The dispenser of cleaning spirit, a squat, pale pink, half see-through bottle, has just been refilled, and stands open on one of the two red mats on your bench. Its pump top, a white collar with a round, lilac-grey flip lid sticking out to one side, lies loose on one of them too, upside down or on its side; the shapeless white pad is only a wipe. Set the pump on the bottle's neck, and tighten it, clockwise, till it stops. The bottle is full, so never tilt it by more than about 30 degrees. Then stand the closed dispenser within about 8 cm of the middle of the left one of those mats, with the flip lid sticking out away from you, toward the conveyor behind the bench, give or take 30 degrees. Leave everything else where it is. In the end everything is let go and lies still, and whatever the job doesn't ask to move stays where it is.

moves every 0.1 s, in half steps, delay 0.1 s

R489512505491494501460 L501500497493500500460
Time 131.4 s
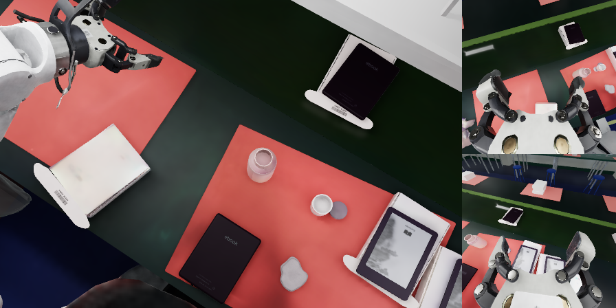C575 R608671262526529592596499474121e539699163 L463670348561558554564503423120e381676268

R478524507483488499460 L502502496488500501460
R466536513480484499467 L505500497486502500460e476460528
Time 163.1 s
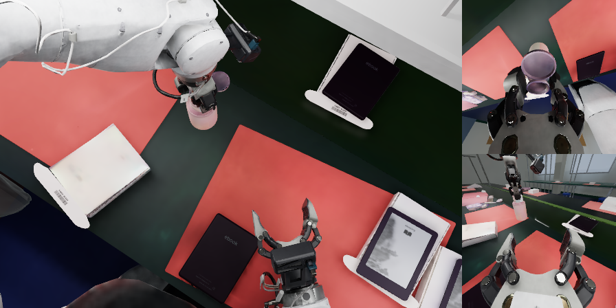C575 R524710286477499597597502523094e526696146 L483707333501600501553500415043e426599305

R503502498 L435504522497490499500
R504502499 L434506520498492501500
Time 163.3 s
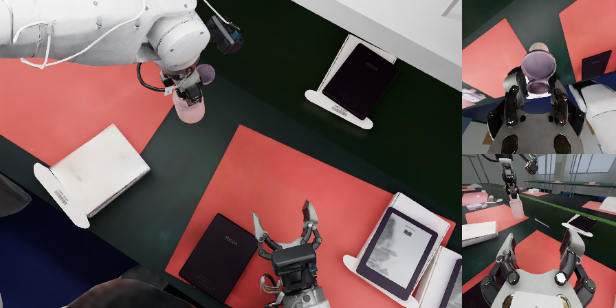C575 R524710285477499597597502523094e526695146 L476707336501600501556500417043e420600306

R504502499 L432506524500492500500
R504502499 L432504524500492500500
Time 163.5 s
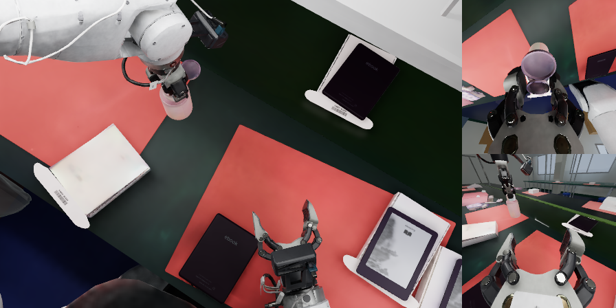C575 R524710285477499597597502523094e526695146 L469708338501600500559500419043e415600306

L432504524498490501500
L433506523498490501500e446518495
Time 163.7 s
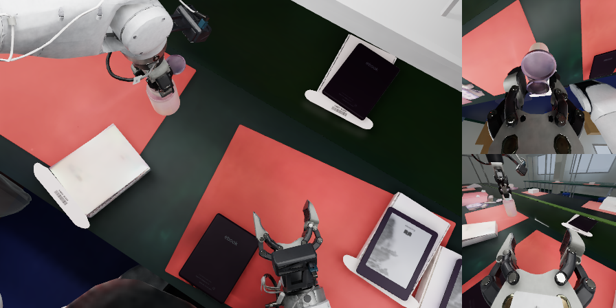C575 R524710285477499597597502523094e526695146 L463709341501600500561500421043e410600305

L432506524500490500500e442522493
L434508520499490498500
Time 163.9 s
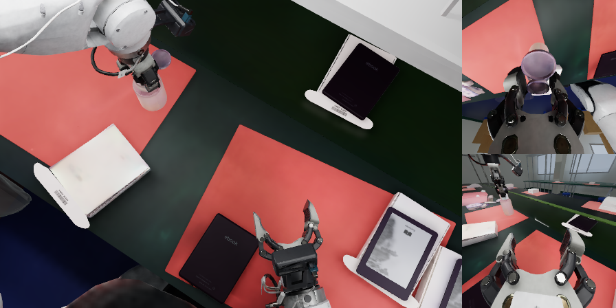C575 R524710285477499597597502523094e526695146 L456709343500600501564500423043e405602305

L434508520499492498500
L431508522500490500500
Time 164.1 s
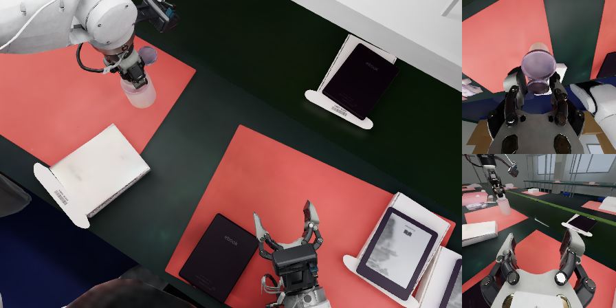C575 R524710285477499597597502523094e526695146 L449710345501600500566500425043e400603304

L431510522500490500500
L432510521500490500500
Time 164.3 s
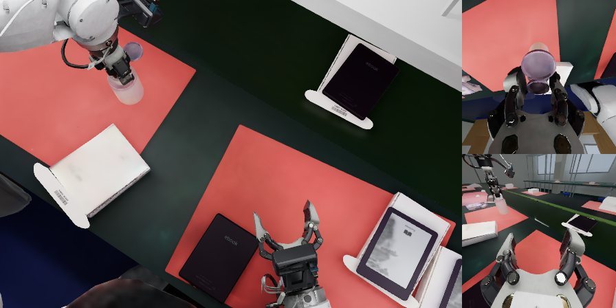C575 R524710285477499597597502523094e526695146 L442711348501600500568500427043e396604303

L432510521500490500500
L432512521500490500500e461526488
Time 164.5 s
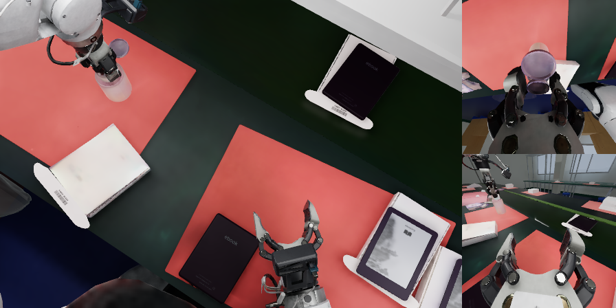C575 R524710285477499597597502523094e526695146 L435712350501600500571500429043e393606302

L432514521500490500500e462528489
L435518517497488499500
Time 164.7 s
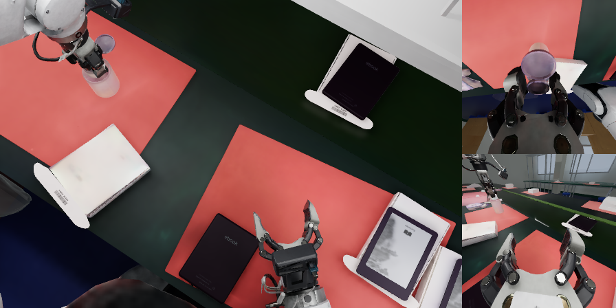C575 R524710285477499597597502523094e526695146 L428713352501600501573500432043e389608300

L435518517498488501500
L431522519500488500500
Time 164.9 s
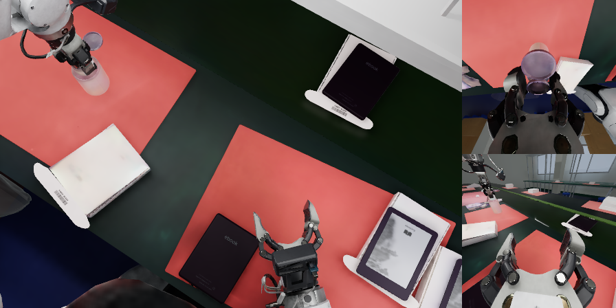C575 R524710285477499597597502523094e526695146 L422715354501600500576499435043e386610299

L435526517500488500500
L440526514498488501500
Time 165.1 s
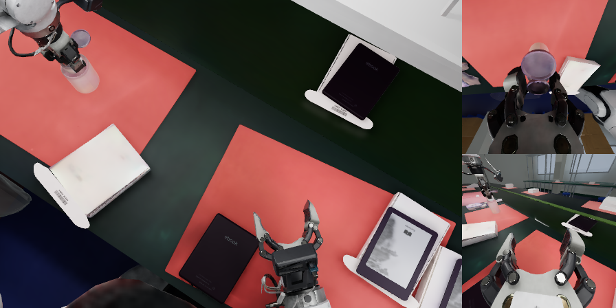C575 R524710285477499597597502523094e526695146 L416717356501600501578499438043e385611299

L459520508498492501500e489520498
L468518507500492500500e492520498
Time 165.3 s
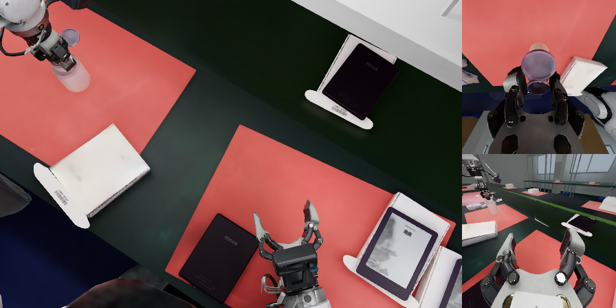C575 R524710285477499597597502523094e526695146 L410719357501600500580500441043e384613299

L476518507499492498500
L477518506500494500500
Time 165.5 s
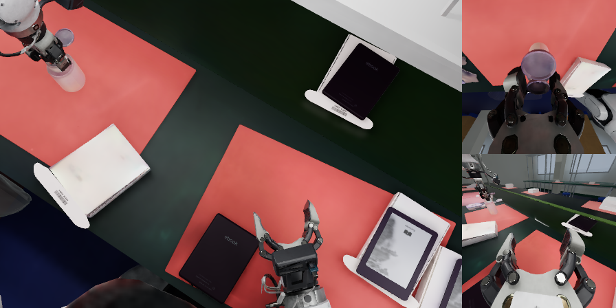C575 R524710285477499597597502523094e526695146 L407721358501600500582499443043e383615298

L482516505500496500500
L488512503498496501500
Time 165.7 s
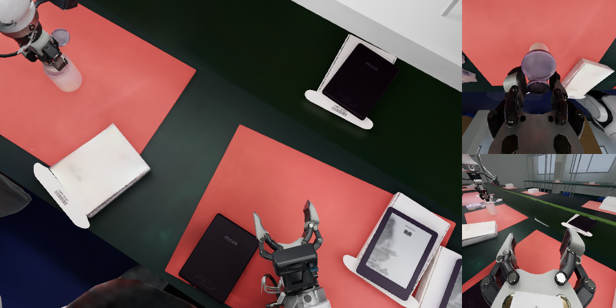C575 R524710285477499597597502523094e526695146 L405723359501600501583499445043e383616299

L492506503
L497506502
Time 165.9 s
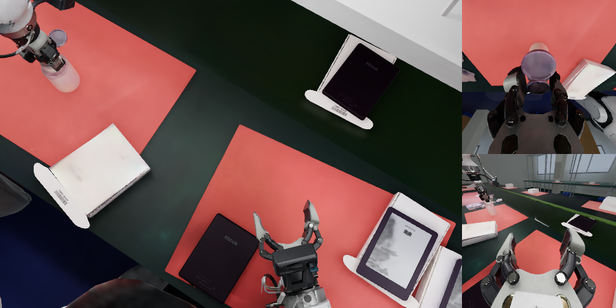C575 R524710285477499597597502523094e526695146 L404724359501600500584499446043e384616299

L495508503500498500500
L494510502
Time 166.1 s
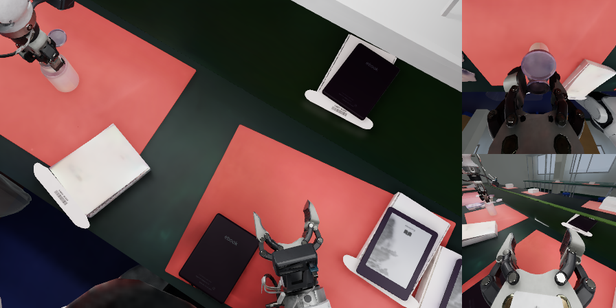C575 R524710285477499597597502523094e526695146 L403725359501600500584500447043e384616299

L494510502500496500500
L497508502
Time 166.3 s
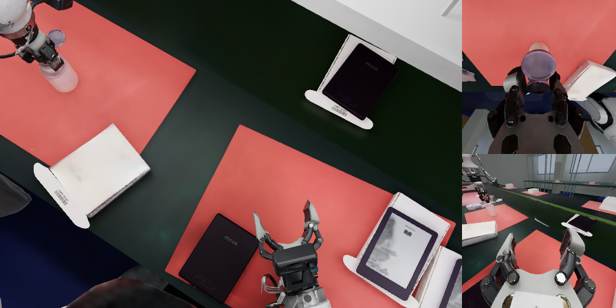C575 R524710285477499597597502523094e526695146 L402725360501600500585500447043e384617299

L498504501
hold
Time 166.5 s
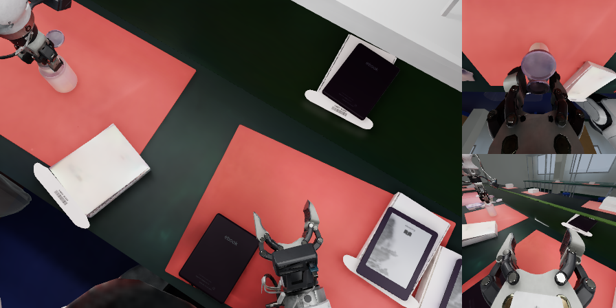C575 R524710285477499597597502523094e526695146 L402726360500600500586500449043e384617300

hold
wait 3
L503500501499500498533
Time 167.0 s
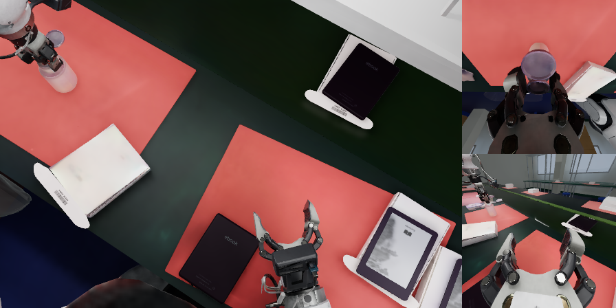C575 R524710285477499597597502523094e526695146 L402726360501600500586500448043e384617300

L503500501499500498533
L498500501500500500523
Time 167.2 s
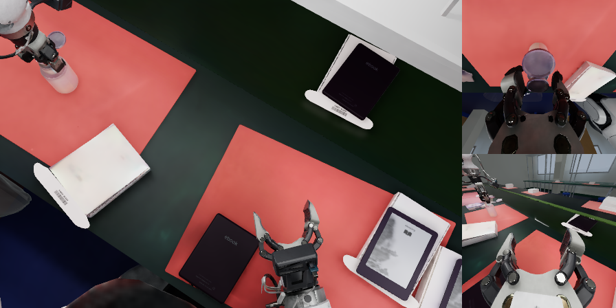C575 R524710285477499597597502523094e526695146 L402726360501600500586499448061e385617300

L499502498500500500506
hold
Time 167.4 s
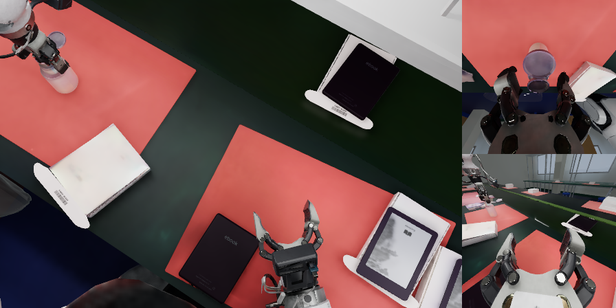C575 R524710285477499597597502523094e526695146 L402726360501600500586499448074e385617300

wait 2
L499486498
L499470498
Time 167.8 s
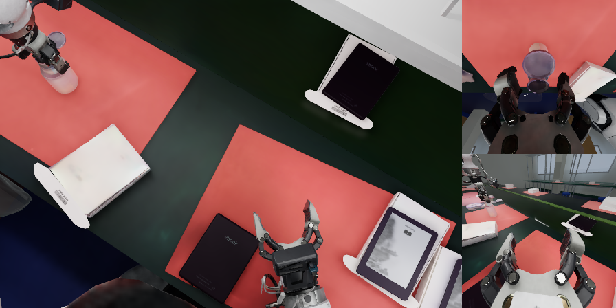C575 R524710285477499597597502523094e526695146 L402726360501600500586499448075e384617300

L497448499
L498434497
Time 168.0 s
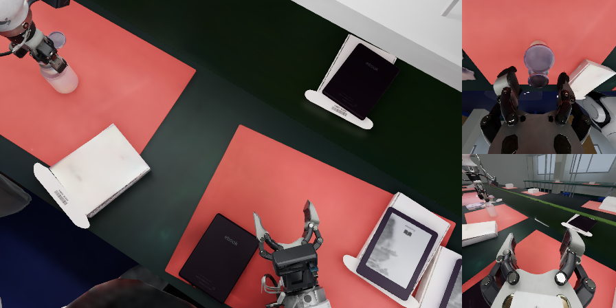C575 R524710285477499597597502523094e526695146 L402722359501600500586499448075e383616298

L497424495
L497420492
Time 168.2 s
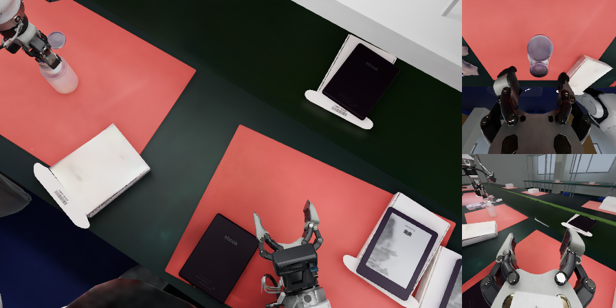C575 R524710285477499597597502523094e526695146 L401716359500600500586499448075e379614296

L499428491
L499438491
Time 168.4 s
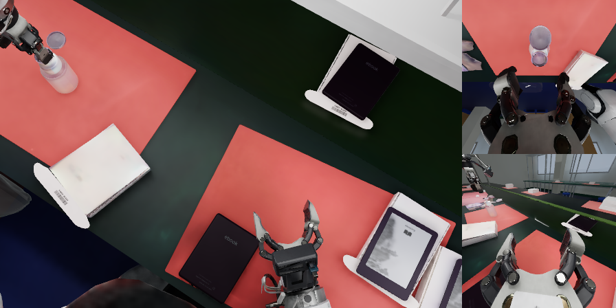C575 R524710285477499597597502523094e526695146 L400708357500600500586499448075e375613292

L497454492e472512476
L498464494e478514481
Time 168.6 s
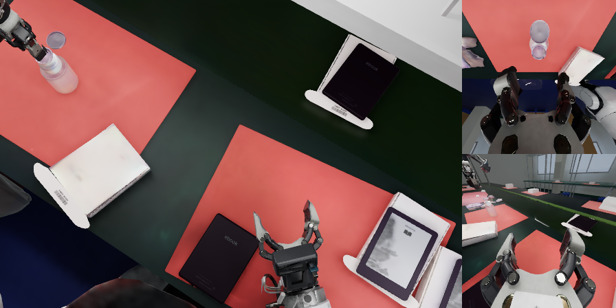C575 R524710285477499597597502523094e526695146 L399702356500600500586499448075e372614290

L502480496
L503492501
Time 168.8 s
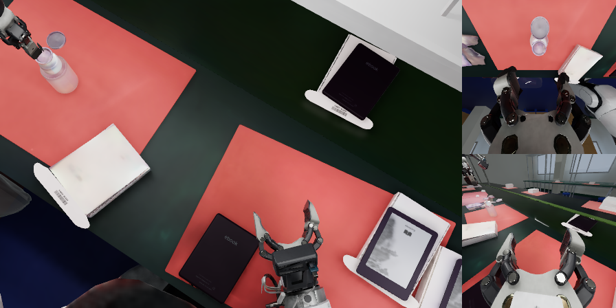C575 R524710285477499597597502523094e526695146 L399700356501600500586499448075e370615288

L503496501
hold
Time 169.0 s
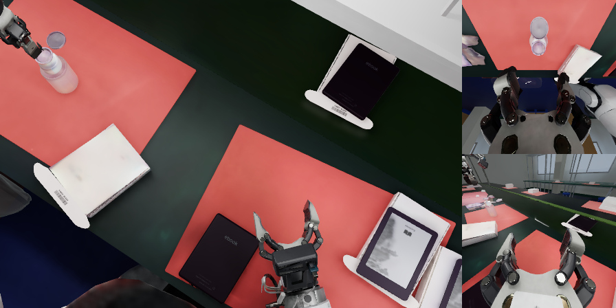C575 R524710285477499597597502523094e526695146 L399699356501600500586499448075e370615288

hold
hold
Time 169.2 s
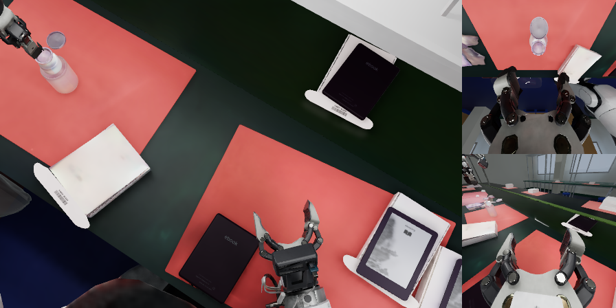C575 R524710285477499597597502523094e526695146 L399699356501600500586499448075e370615288

hold
hold
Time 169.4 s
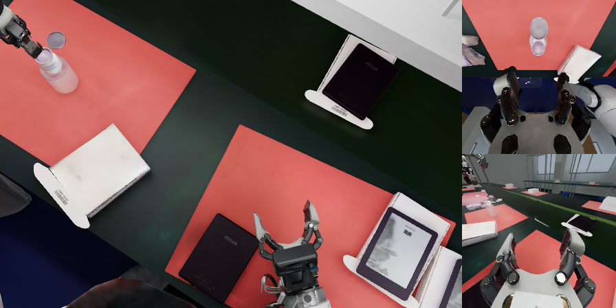C575 R524710285477499597597502523094e526695146 L400699356501600500586499448075e370615288

hold
hold
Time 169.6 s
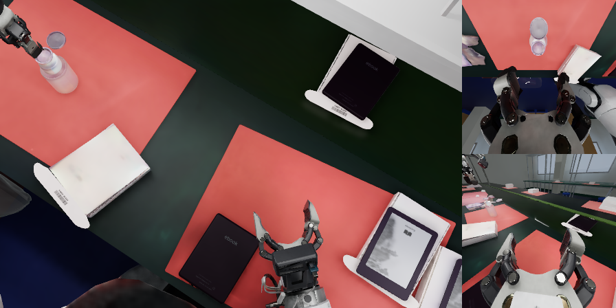C575 R524710285477499597597502523094e526695146 L400699356501600500586499448075e370615288

hold
hold
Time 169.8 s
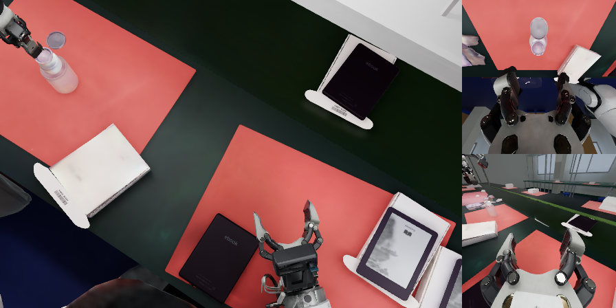C575 R524710285477499597597502523094e526695146 L400699356501600500586499448075e370615288

hold
hold
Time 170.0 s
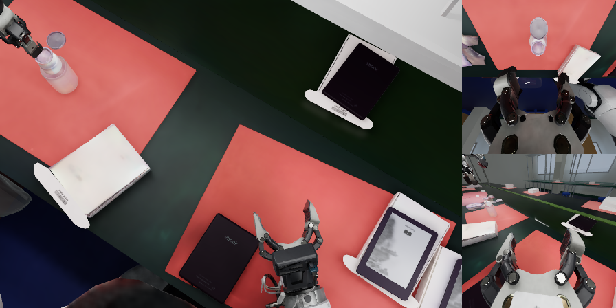C575 R524710285477499597597502523094e526695146 L400699356501600500586499448075e370615288

done
